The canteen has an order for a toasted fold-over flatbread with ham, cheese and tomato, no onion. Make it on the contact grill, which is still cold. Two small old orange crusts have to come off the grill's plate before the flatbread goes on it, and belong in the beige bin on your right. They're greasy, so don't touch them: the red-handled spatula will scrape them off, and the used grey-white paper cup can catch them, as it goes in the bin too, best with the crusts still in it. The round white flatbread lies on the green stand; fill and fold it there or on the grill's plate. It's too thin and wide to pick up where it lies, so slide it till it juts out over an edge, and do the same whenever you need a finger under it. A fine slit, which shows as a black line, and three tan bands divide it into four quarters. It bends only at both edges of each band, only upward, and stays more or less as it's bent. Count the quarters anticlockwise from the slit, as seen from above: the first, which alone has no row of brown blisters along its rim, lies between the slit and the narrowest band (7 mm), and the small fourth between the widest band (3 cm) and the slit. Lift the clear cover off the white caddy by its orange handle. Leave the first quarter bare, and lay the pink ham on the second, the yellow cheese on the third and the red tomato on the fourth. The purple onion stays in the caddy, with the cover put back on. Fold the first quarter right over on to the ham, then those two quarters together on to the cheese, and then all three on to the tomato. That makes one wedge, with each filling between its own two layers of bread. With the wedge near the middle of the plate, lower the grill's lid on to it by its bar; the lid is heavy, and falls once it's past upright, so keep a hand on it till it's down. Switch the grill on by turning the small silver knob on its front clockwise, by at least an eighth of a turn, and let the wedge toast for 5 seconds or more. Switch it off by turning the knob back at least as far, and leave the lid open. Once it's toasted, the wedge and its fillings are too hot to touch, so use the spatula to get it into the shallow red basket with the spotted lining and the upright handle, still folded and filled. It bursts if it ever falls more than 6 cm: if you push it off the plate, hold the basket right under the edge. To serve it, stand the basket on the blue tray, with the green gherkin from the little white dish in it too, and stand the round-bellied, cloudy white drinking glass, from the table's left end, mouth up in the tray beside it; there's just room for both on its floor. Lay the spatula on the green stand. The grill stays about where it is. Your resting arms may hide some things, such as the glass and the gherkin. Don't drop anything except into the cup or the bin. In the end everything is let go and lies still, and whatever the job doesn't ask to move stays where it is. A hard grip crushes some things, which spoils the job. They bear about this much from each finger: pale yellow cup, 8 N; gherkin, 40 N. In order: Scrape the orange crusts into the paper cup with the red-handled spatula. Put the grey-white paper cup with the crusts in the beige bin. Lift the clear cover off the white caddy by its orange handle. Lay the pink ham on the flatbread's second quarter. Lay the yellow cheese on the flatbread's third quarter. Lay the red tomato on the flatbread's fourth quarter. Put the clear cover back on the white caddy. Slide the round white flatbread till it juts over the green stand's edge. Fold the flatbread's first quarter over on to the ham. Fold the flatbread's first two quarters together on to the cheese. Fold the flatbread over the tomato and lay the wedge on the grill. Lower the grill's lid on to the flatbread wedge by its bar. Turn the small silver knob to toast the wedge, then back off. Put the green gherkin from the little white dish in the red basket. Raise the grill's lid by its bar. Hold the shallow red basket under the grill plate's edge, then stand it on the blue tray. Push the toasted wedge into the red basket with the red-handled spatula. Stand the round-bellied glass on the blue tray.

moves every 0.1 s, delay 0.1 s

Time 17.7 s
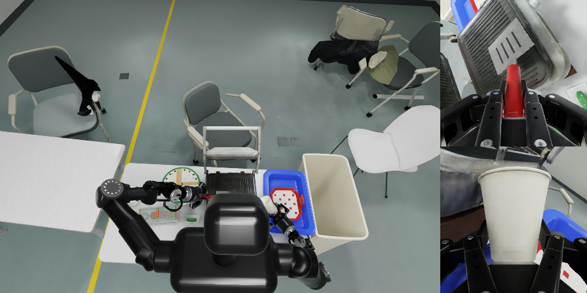C557 R578832369452526584574460555063e601771274 L492791365551582526544449574021e406709333

L483506492
L487504495
L494506497
L498508498
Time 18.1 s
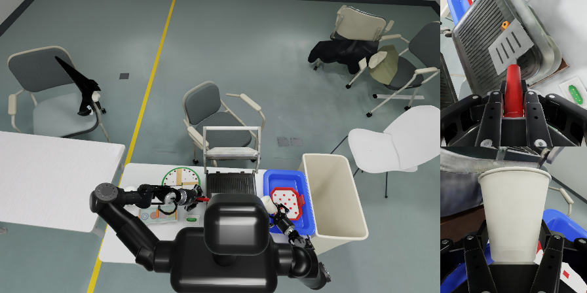C557 R578832369452525584574460555063e601771273 L486793363551582527543449575021e403709330

L500509498
L500507499
L500506499
L500506500
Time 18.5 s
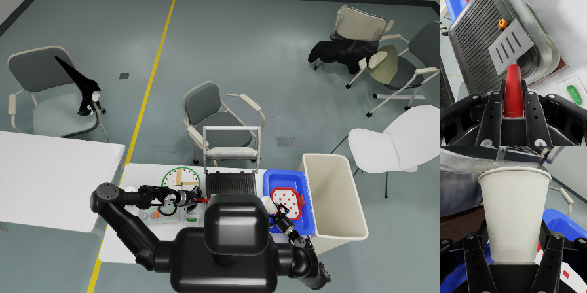C557 R578832369452525584574460555063e601771273 L486796362551582526543450575021e403710330

L501507500
L501506499
L500504498
hold
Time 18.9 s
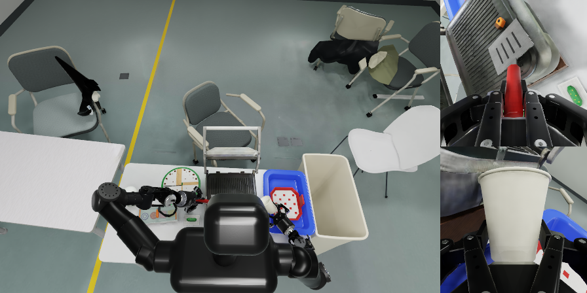C557 R578832369452525584574460555063e601771273 L486798362551582526543450575021e404711331

hold
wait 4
L500502501499500498490
L500504501
L513503503
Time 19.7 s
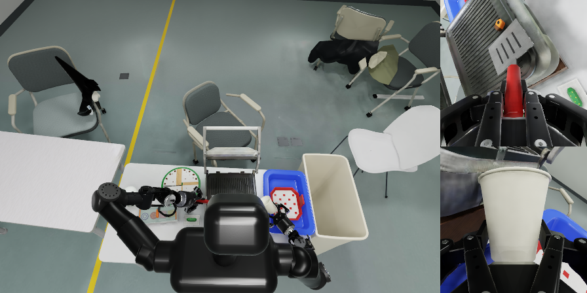C557 R578832369452525584574460555063e601771273 L486799363552581526542449575021e405712332

L530501504
L525500501
L524501499
L530501503
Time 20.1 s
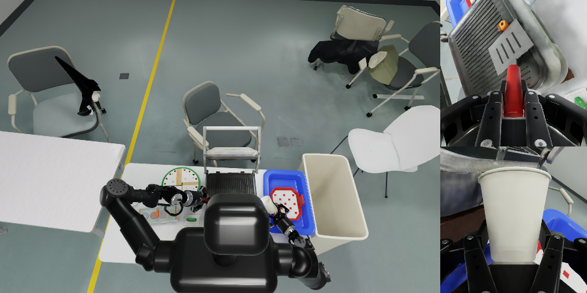C557 R578832369452525584574460555063e601771273 L495799364551582526541450576021e410714337

L527499501
L527501500
L533500503
L527500501
